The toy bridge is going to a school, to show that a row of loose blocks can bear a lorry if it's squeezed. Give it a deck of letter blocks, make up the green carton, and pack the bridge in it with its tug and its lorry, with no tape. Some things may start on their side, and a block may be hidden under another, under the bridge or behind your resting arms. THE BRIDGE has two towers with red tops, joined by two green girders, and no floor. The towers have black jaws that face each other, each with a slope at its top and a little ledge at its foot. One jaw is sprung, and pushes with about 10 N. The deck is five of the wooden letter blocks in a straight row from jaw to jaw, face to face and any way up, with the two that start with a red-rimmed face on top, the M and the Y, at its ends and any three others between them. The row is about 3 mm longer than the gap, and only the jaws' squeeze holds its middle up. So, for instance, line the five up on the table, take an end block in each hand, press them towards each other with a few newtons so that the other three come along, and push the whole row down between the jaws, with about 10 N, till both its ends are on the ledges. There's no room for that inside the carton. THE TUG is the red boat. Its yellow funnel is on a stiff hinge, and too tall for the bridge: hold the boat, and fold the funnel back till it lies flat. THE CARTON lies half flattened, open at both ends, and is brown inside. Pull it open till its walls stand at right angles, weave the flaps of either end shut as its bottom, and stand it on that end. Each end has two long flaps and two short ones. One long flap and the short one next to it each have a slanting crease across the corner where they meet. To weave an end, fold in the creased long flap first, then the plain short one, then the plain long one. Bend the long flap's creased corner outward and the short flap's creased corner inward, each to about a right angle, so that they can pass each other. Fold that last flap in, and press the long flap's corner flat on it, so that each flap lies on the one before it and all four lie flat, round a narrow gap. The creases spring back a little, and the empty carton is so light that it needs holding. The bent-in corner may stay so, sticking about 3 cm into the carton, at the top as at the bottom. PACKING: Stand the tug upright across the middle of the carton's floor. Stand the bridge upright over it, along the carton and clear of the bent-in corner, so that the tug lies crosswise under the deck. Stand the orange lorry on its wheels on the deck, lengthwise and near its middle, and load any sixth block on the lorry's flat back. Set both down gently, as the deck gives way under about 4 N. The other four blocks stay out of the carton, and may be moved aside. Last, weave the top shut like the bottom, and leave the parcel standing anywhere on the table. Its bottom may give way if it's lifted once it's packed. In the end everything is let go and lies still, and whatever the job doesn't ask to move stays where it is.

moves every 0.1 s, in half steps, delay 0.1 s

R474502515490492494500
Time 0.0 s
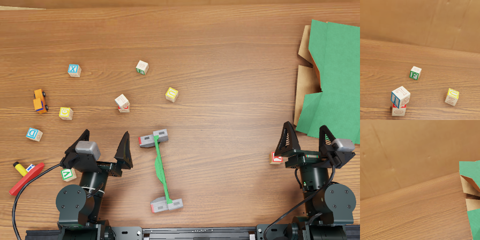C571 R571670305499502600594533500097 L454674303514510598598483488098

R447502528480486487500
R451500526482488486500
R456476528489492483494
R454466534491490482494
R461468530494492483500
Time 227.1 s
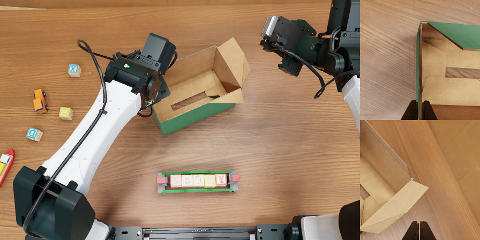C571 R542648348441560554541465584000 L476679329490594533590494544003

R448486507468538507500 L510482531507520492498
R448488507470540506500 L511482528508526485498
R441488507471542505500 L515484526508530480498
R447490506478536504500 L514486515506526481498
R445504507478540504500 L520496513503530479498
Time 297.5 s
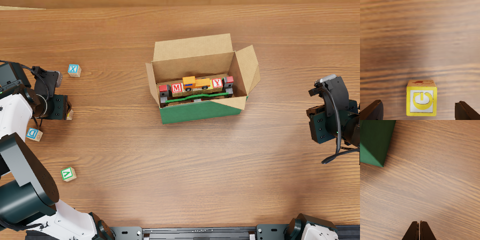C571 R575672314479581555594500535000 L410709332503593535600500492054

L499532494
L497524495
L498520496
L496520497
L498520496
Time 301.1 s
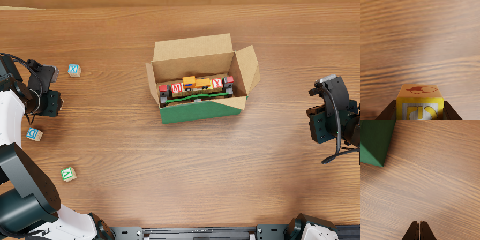C571 R575672314479581555594500535000 L410695332504593536598503482029

L587354524518546505490
L560376533525534506490
L569380528525532506490
L588390517517534503490
L614378520517538503490
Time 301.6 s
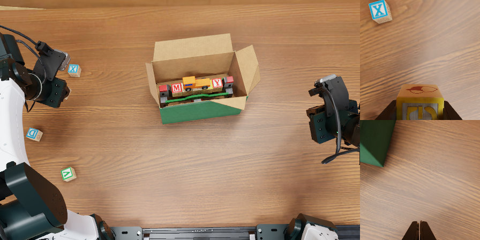C571 R575672314479581555594500535000 L425678333512593535592503461029

L611388526519536502490
L599410525515530499490
L586436521508526498490
L583444520508524498490
L583450520508522498490
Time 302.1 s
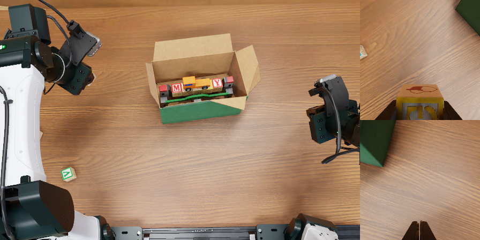C571 R575672314479581555594500535000 L444663337518592535581506442029

L584448517508522498490
L560456513508514498490
L558458514508514498490
L566458512505514497490
L583452515506518499490
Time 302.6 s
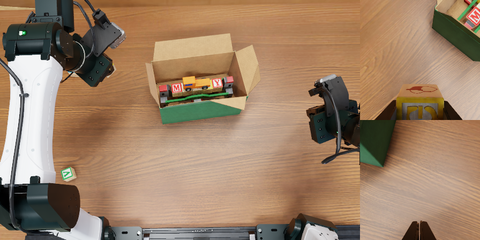C571 R575672314479581555594500535000 L457657338522591534574507433029

L562460512506512499490
L559462511508512498490
L563460511506514499490
L581454512506518499490
L561464510506514499490
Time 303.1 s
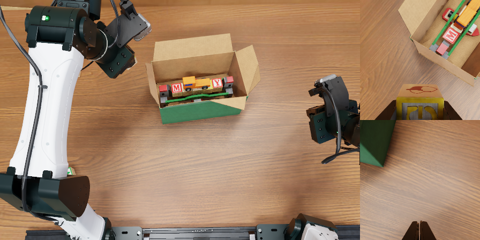C571 R575672314479581555594500535000 L472650340527591532564508423029

L561466510508514498490
L565466511506516499490
L586460512508520498490
L563470510507514496490
L563474510511516495490
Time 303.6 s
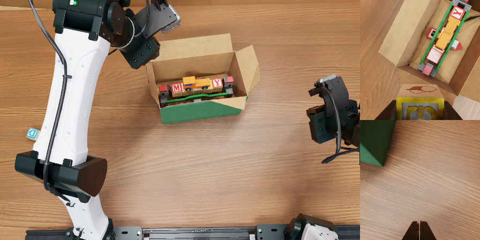C571 R575672314479581555594500535000 L486646342531590531554510416029

L569472509514518493490
L589468510518526491490
L569476504513520494490
L569496504511524495490
L574512502508528494490
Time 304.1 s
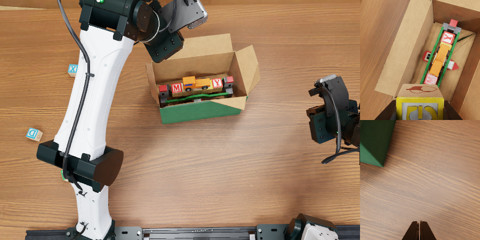C571 R575672314479581555594500535000 L498643344536587534545515412029

L578516500508530494490
L584526499505536497490
L588526506510544497490
L575544508504546500490
L555554500499544503490
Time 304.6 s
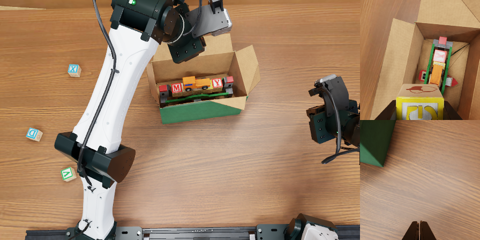C571 R575672314479581555594500535000 L512650346543586528526519405030

L536550496495536504490
L527526491498526501490
L523500493503518496490
L517506489501512497490
L513526485497508499490
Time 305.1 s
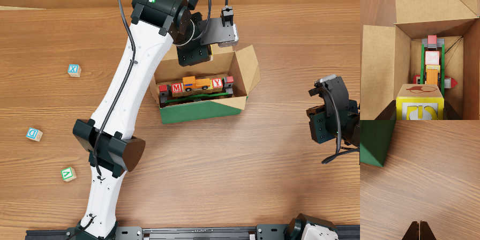C571 R575672314479581555594500535000 L514659347542589520513516402030

L513554485490506503490
L510552484488506503490
L513540489492506502490
L511542495494504501490
L509550496492504502490
